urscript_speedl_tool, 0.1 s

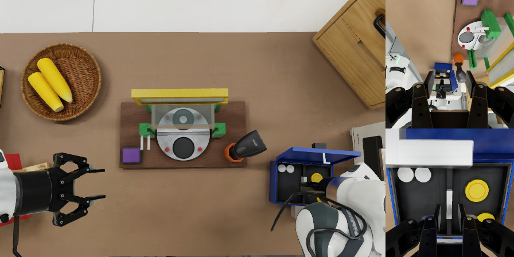R 358 797 -78, -2 100 2, 100 3 -7, 28. L -213 559 -50, 60 80 4, -6 0 100, 53. Camera 870, -1 99 13, 100 1 0

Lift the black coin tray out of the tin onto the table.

speedl(in_tool([0.002, 0.002, 0.030, 0.00, 0.00, 0.00]), a=5) # right
rq_move(173) # right
speedl(in_tool([0.000, 0.000, 0.000, 0.00, 0.00, 0.00]), a=5) # left
rq_move(99) # left
